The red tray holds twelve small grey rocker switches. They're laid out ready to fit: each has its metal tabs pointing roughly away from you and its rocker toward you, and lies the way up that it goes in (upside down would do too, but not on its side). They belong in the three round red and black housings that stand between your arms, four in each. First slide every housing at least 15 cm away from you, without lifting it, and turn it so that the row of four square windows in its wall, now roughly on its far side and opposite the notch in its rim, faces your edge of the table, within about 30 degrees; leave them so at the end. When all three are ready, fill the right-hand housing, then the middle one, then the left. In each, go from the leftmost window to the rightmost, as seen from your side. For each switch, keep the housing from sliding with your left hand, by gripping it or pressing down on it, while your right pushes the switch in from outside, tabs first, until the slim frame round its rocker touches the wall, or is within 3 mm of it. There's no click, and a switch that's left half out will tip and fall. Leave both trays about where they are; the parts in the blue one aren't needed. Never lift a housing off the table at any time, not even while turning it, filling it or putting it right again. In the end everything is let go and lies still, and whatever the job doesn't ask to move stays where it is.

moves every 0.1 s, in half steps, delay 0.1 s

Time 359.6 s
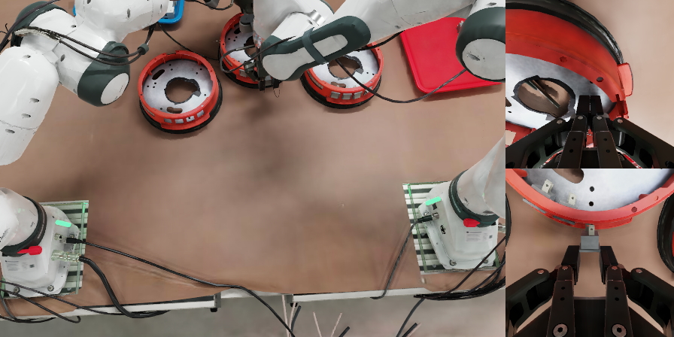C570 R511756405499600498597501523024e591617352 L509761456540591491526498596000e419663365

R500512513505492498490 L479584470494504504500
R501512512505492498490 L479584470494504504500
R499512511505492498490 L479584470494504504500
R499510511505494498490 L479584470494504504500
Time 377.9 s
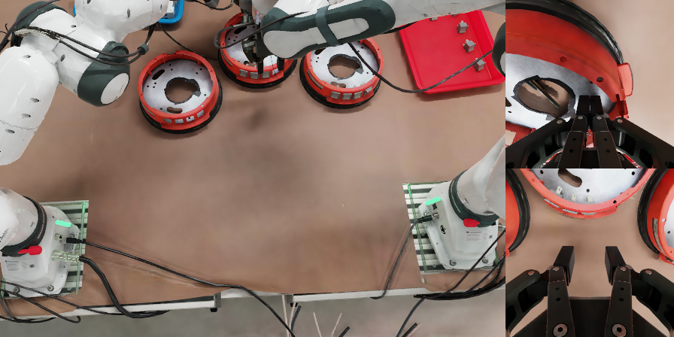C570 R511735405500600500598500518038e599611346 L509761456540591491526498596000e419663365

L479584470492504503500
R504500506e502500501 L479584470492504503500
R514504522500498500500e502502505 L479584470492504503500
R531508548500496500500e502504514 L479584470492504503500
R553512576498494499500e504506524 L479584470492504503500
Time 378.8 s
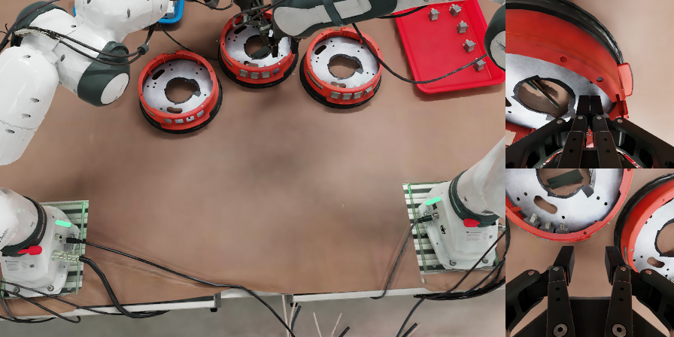C570 R525739425501600499597499523038e600613352 L509761456540591491526498596000e419663365

R664532654495488497500e518522561 L479584470492504503500
R683532652493488497500e523524564 L479584470492504503500
R702534644493486497500e528524566 L479584470492504503500
R718534633493486497500e535526567 L479584470492504503500
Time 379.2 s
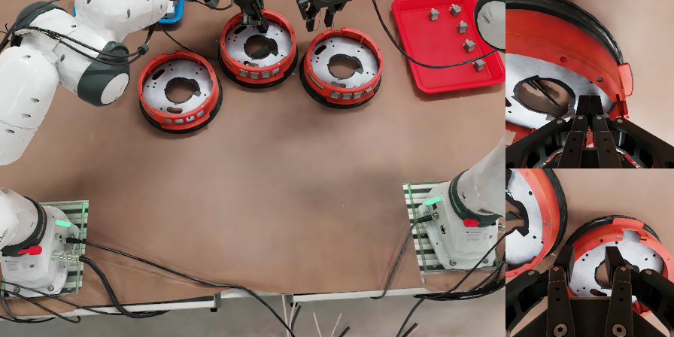C570 R558744452503600497595498530038e604616362 L509761456540591491526498596000e419663365

R733534620491486496500e540528565 L479584470492504503500
R741532602490486498500e545528563 L479584470492504503500
R745530584490486498500e549528561 L479584470492504503500
R746526565489486499500e551528555 L479584470492504503500
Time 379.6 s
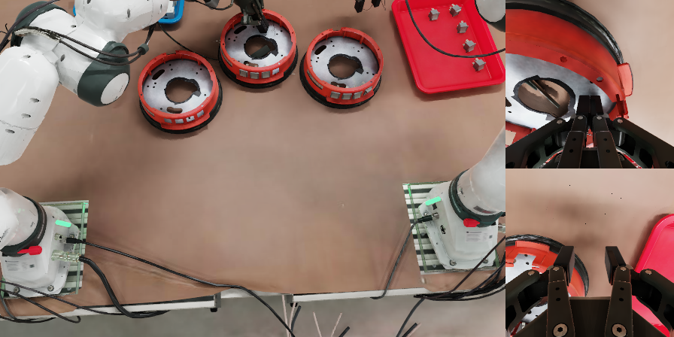C570 R591749468504600496593498537038e610619370 L509761456540591491526498596000e419663365

R739524546489486499500e553526551 L479584470492504503500
R727520529489486499500e554526545 L479584470492504503500
R710518515489486499500e552524540 L479584470492504503500
R689516502489488499500e548522534 L479584470492504503500
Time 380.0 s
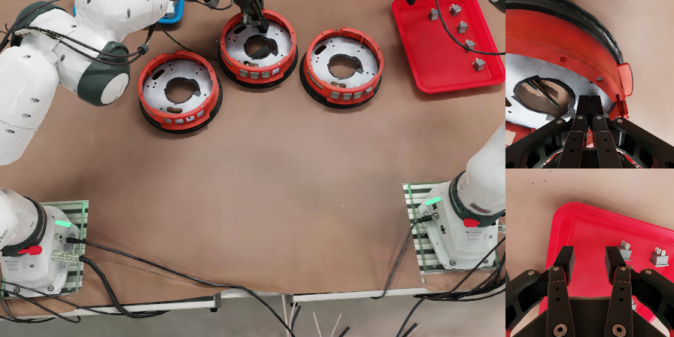C570 R633753476506600493590498544038e619623377 L509761456540591491526498596000e419663365

R663514492489490499500e544520529 L479584470492504503500
R634510488491492500500e538518522 L479584470492504503500
R599508487492494503500e530514516 L479584470494504504500
R561504487492496503500e519510511 L479584470492504503500
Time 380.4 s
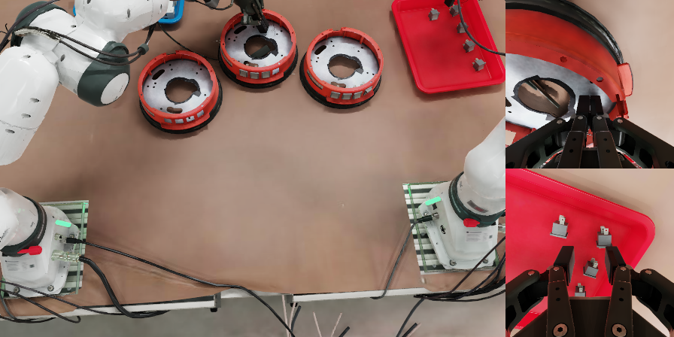C570 R654754476507599491588498548038e623625380 L509761456540591491526498596000e419663365

R530502488493498501500e510506507 L479584470492504503500
R507500490495500502500 L479584470492504503500
R498500490 L479584470492504503500
R499500488 L479584470492504503500
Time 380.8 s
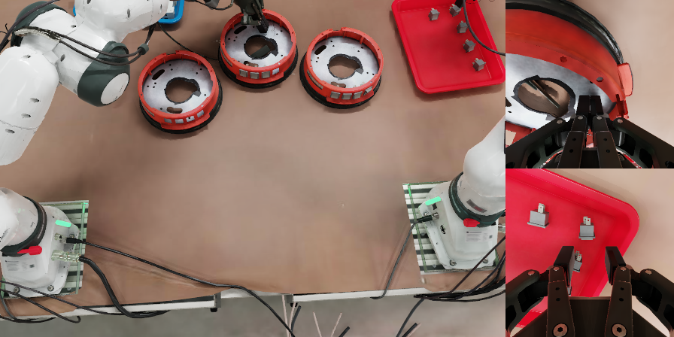C570 R657755476507599491587498549038e625626381 L509761456540591491526498596000e419663365

R499500488 L479584470492504503500
R499500488 L479584470492504503500
R498500490 L479584470492504503500
R499500493 L479584470492504503500
L479584470492504503500
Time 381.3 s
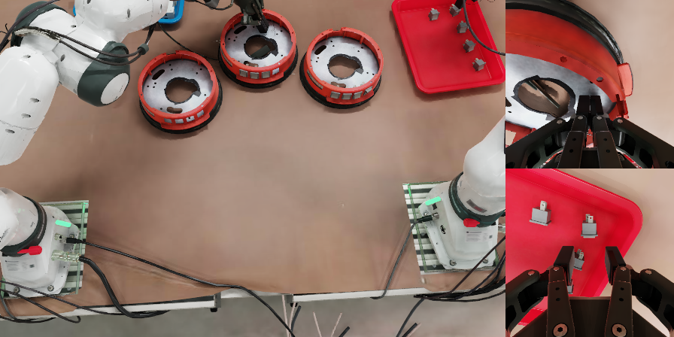C570 R657755474507599489587499549038e625626382 L509761456540591491526498596000e419663365

L479584470492504503500
L479584470494504504500
L479584470492504503500
L479584470494504504500
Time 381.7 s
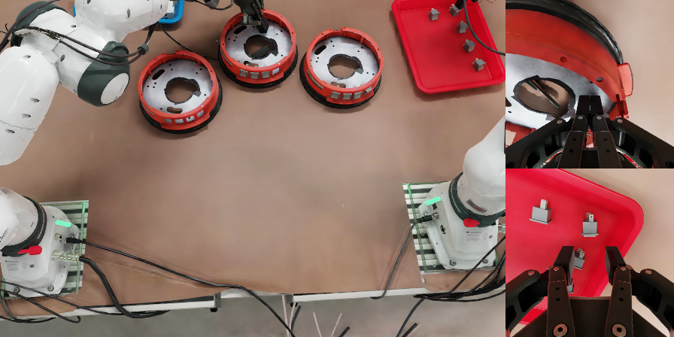C570 R657755474506599489587500549038e625626382 L509761456540591491526498596000e419663365

R500512500 L479584470494504504500
R500526500 L479584470492504503500
R500538500 L479584470492504503500
R502546501 L479584470492504503500
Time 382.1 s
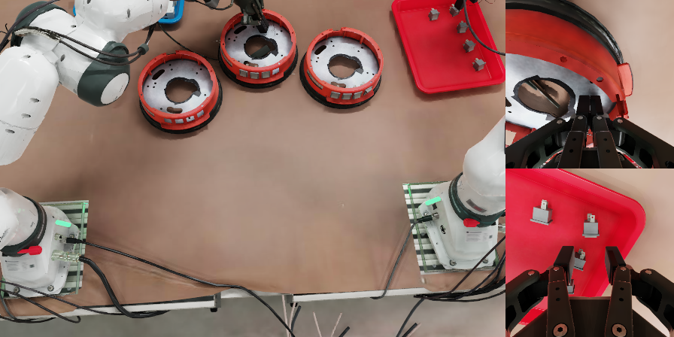C570 R657756474505599488587501548038e626627382 L509761456540591491526498596000e419663365

R505542504 L479584470494504504500
R506538507 L479584470492504503500
R507530510 L479584470492504503500
R506526511 L479584470492504503500
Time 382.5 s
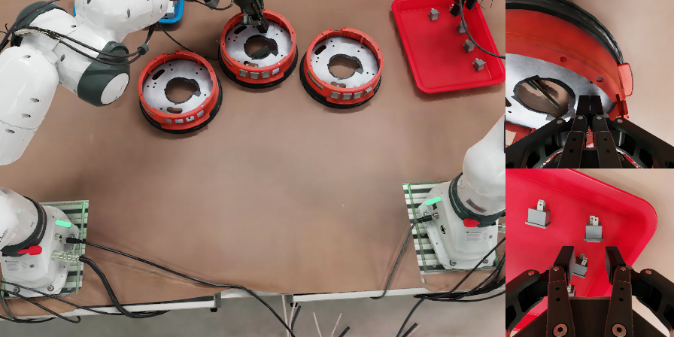C570 R657762473505599487588502548038e625629384 L509761456540591491526498596000e419663365

R504522511 L479584470492504503500
R504520511 L479584470492504503500
R504520511 L479584470492504503500
R504520511 L479584470492504503500
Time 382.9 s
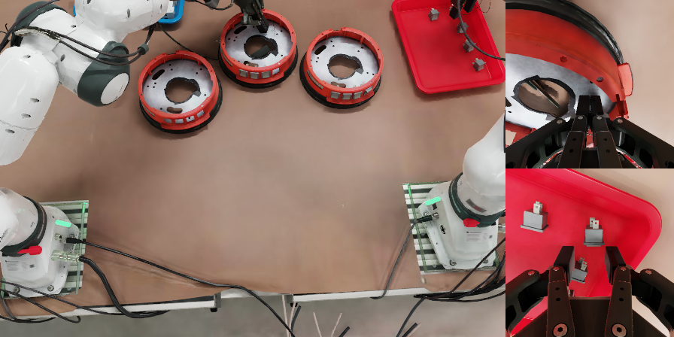C570 R657764473505599487588502548038e625630385 L509761456540591491526498596000e419663365

R506516511 L479584470494504504500
R506512511 L479584470492504503500
R506510511 L479584470492504503500
R506506511 L479584470492504503500
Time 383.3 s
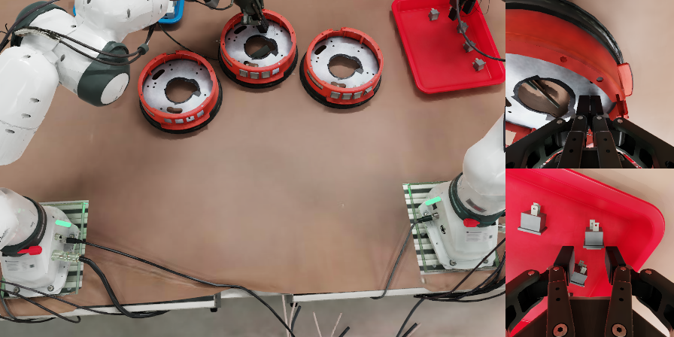C570 R657765473505599487588502548038e625631386 L509761456540591491526498596000e419663365

R504506511 L479584470492504503500
R503506508 L479584470492504503500
R503506504 L479584470494504504500
L479584470492504503500
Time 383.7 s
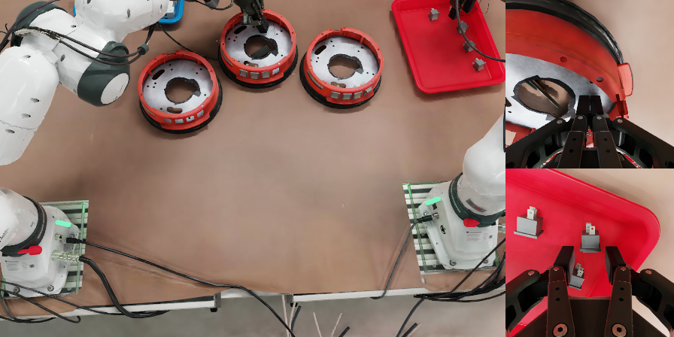C570 R657766474506599488587500549038e625631386 L509761456540591491526498596000e419663365

L479584470494504504500
L479584470492504503500
L479584470492504503500
L479584470492504503500
L479584470494504504500
L479584470492504503500
L479584470492504503500
L479584470492504503500
L479584470494504504500
L479584470492504503500
L479584470492504503500
L479584470494504504500
L479584470494504504500
L479584470492504503500
L479584470492504503500
L479584470494504504500
L479584470492504503500
R498498499500500500462 L479584470492504503500
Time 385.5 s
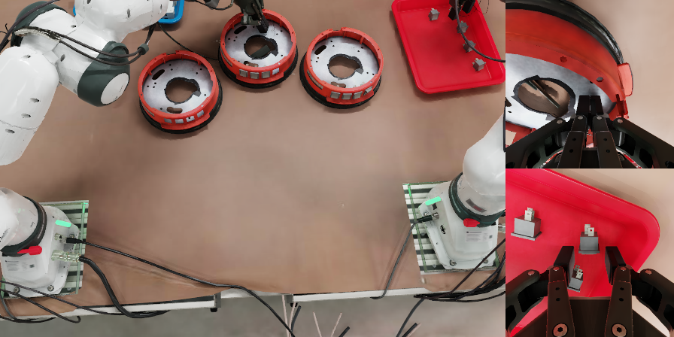C570 R657767474506599489587500549038e625632386 L509761456540591491526498596000e419663365

R500500500500500500462 L479584470494504504500
R500500500500500500463 L479584470492504503500
R500500500500500500476 L479584470494504504500
R500500500500500500476 L479584470492504503500
